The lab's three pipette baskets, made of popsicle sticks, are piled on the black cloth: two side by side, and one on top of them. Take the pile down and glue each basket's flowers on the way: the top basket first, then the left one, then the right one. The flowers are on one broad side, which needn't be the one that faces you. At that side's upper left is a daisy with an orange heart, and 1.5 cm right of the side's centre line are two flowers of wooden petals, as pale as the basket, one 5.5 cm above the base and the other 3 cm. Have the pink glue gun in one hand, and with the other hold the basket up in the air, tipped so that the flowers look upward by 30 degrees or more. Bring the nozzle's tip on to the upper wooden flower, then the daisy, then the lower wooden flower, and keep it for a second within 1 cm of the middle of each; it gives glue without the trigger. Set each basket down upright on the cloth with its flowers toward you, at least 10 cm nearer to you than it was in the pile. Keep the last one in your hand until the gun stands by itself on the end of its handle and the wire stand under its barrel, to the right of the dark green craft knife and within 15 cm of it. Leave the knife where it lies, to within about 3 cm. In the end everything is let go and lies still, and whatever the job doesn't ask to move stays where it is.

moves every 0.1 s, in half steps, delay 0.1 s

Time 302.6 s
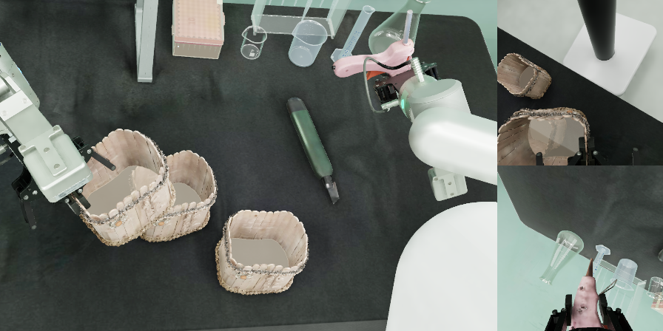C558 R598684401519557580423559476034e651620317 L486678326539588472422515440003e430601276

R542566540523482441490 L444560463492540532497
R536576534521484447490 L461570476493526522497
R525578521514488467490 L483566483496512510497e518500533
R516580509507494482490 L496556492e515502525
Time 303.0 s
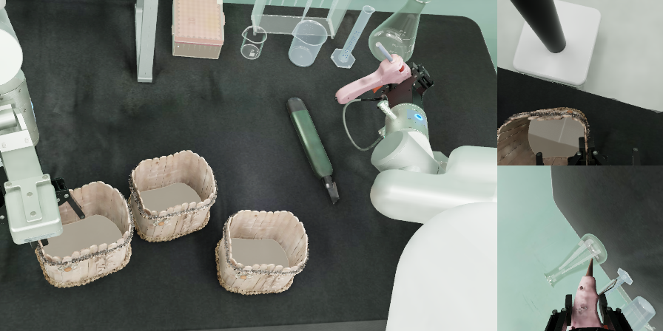C558 R605697408525537590451585479034e644626321 L479690321518591463409500458003e433596283

R506562502502498492490 L494538496
R502548498 L496528496
R500522500 L496516496
R500508500 L496508498
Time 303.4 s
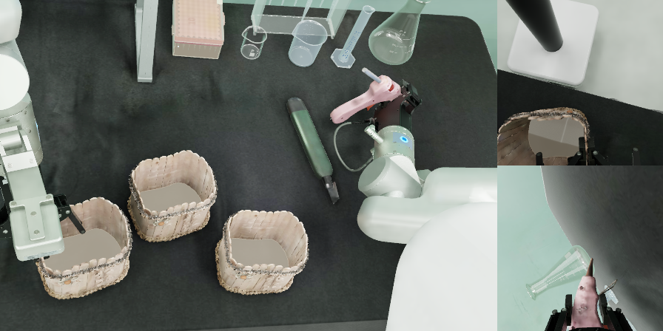C558 R605707409526535590454586479034e640631322 L478696320517591463409499458003e435596285

L496504500
hold
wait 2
R500504500
R500512500
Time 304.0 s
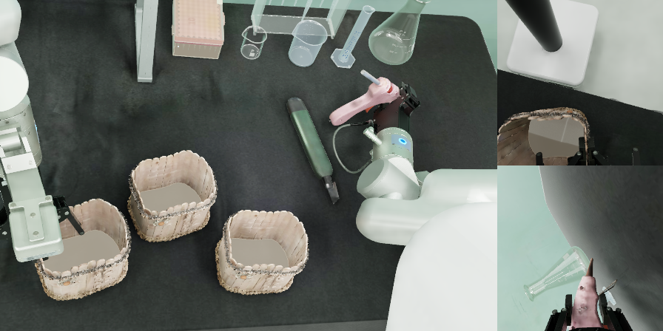C558 R605707409525535590454586480034e639632322 L478696320517591462409499458003e435597286

R500510500
R500510500
R500510500
R500512498
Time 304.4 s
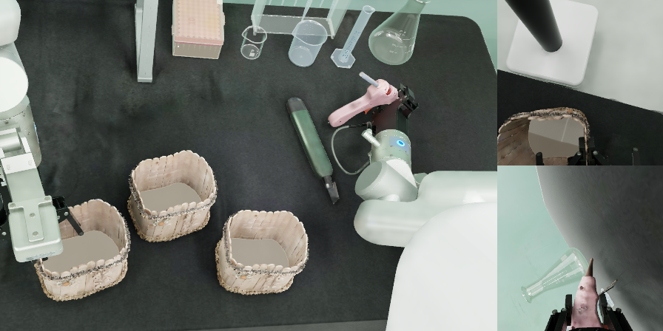C558 R605709409526535590454586480034e639633322 L478696320517591462409499458003e435597286

R500512498
R500512500
R500512500e502516494
R500500500
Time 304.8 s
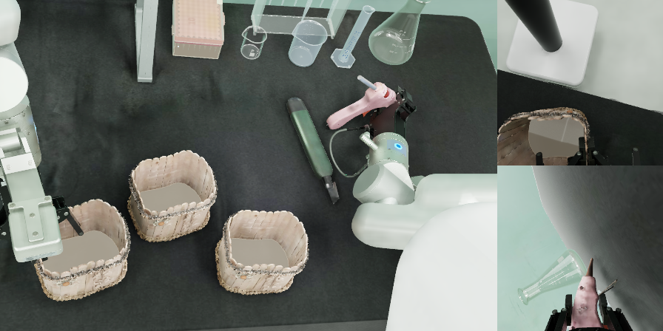C558 R605711409525534591454587480034e638634322 L478696320517591462409499458003e435597286

R500500500500500500490
hold
hold
hold
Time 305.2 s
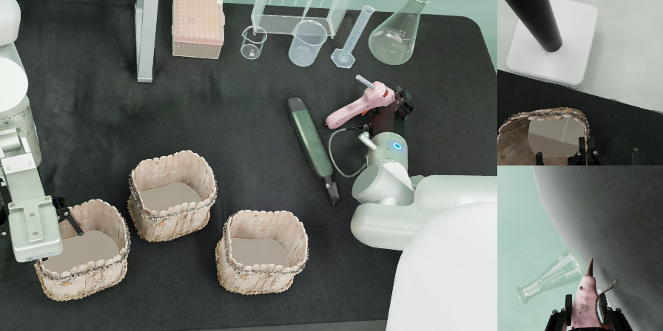C558 R605711409525534591454587480034e638635322 L478696320517591462409499458003e435597286

hold
R500500500500500500514
R500500500500500500513
R500500500500500500511
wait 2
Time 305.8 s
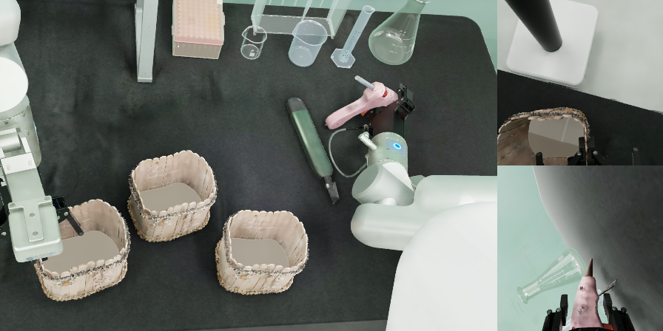C558 R605711409525534591454587480046e638635321 L478696320517591462409499458003e435597286

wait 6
R498498496
R498498492
R497496486
R499494482
R497492476
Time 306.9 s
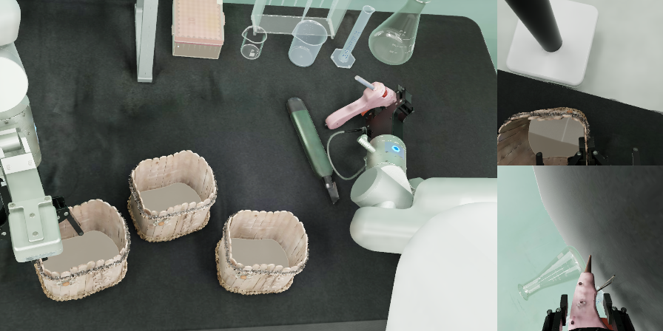C558 R604710407525534591454587480046e639635321 L478696320517591462409499458003e435597286

R497490474
R495486470
R494482466e523508485
R492472462e529508481 L500506500
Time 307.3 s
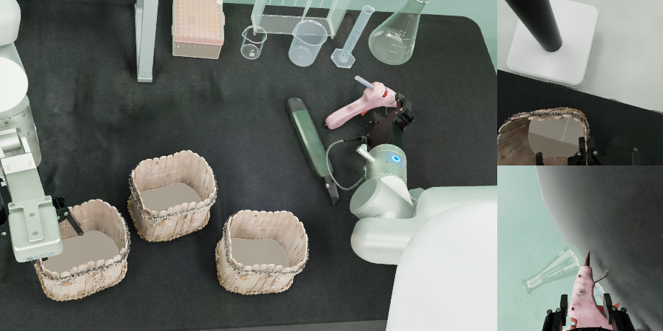C558 R602707401525533591455587481046e642635320 L478696320517591462409499458003e435597286

R492468456 L500514500
R492468464 L502526500
R493472472 L502534500
R497478482 L502528498
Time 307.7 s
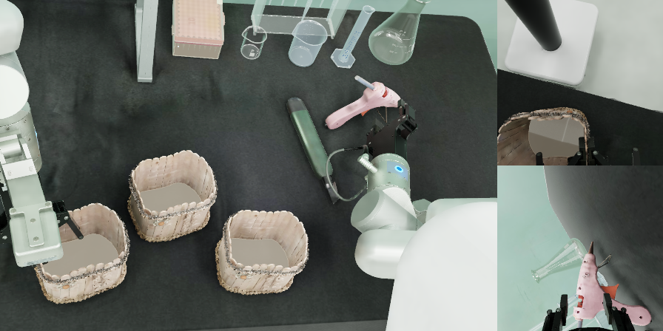C558 R600701394525534591454587480046e646636317 L478701320516591462409499458003e435598287

R499484488e519524477 L502520500
R504496492 L502510502
R504502494 L502504502
hold
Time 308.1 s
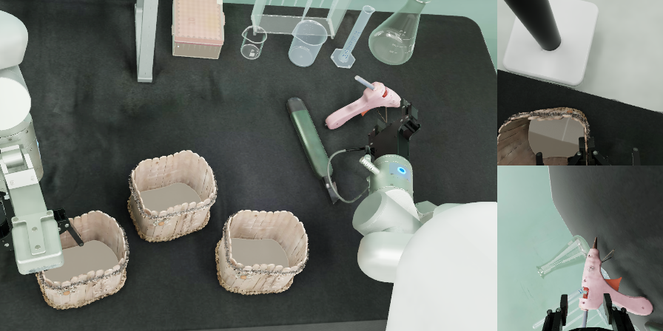C558 R600699393525534591454587480046e648637315 L478704320517591462409499458003e436600288

hold
hold
L500500502500500500523
L500500502500500500522
L500498502500500500517
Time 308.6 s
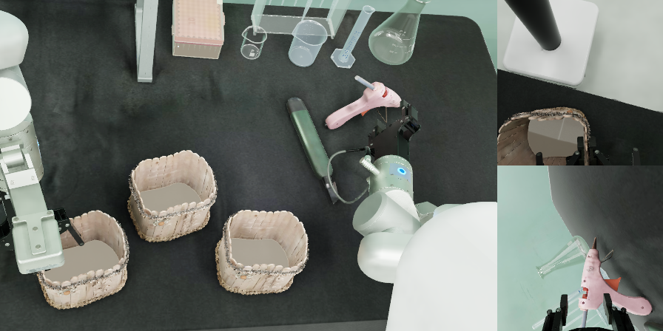C558 R600699392525534591454587480046e648638315 L478704320517591462409499458021e436600288

hold
hold
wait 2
L498480504
L498462506
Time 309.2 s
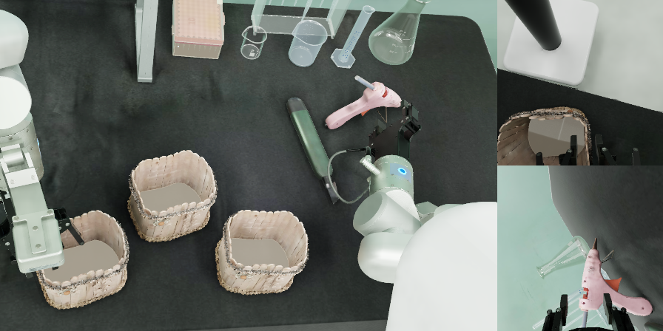C558 R600699392525534591454587480046e648638315 L478702320517591462409499458023e436599288

L495432514
L491410516
L491414518
L491428514
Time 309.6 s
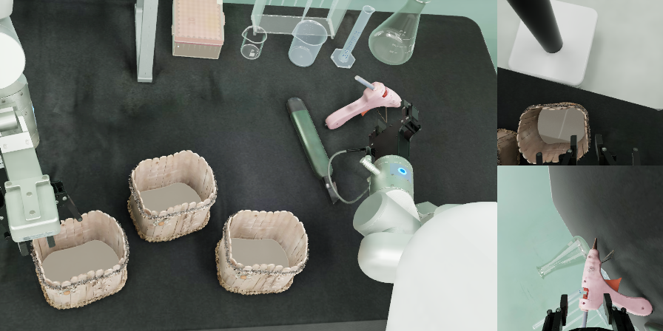C558 R600699392525534591454587480046e648638315 L477687323517591462409499458023e436593286

L494462506
L496488502e504486500
Le504492502
hold
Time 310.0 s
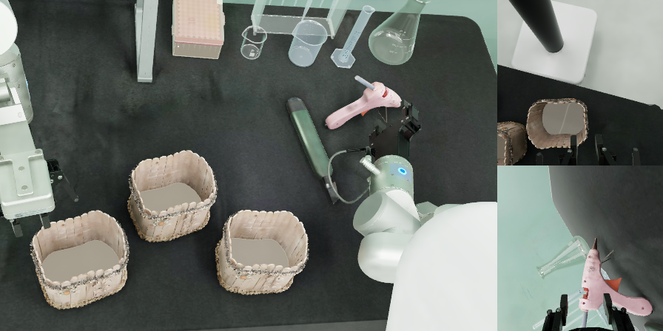C558 R600699392525534591454587480046e648638315 L476682324517591462409499458023e436590284

hold
hold
hold
hold
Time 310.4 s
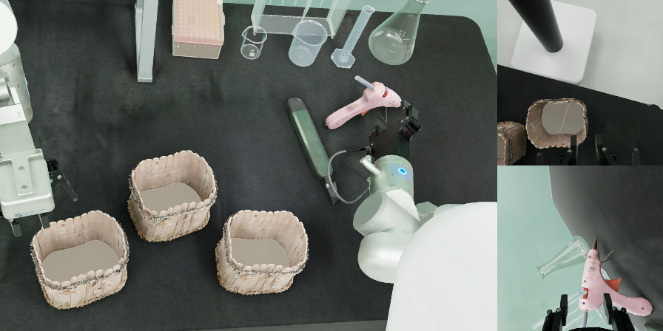C558 R600699392525534591454587480046e648638315 L476682324517591462409499458023e436589284

hold
hold
hold
hold
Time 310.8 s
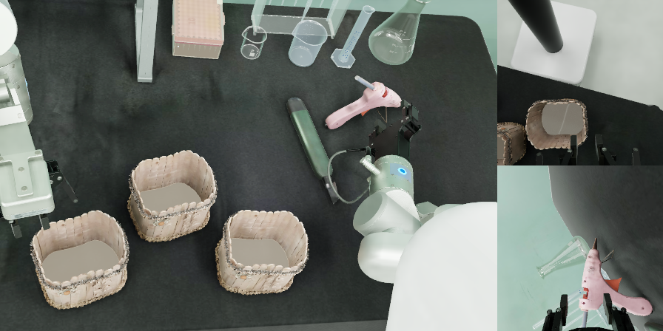C558 R600699392525534591454587480046e648638315 L476682324517591462409499458023e436589284

hold
hold
hold
hold
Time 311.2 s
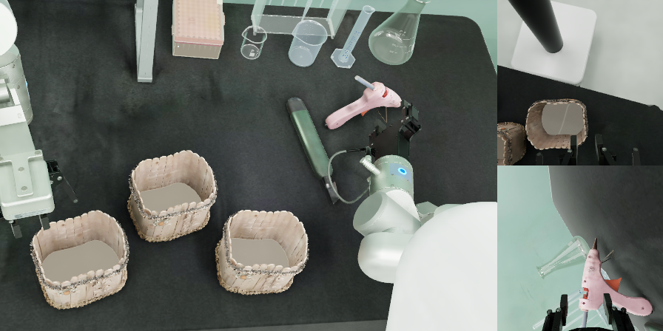C558 R600699392525534591454587480046e648638315 L476682324517591462409499458023e436589284

done
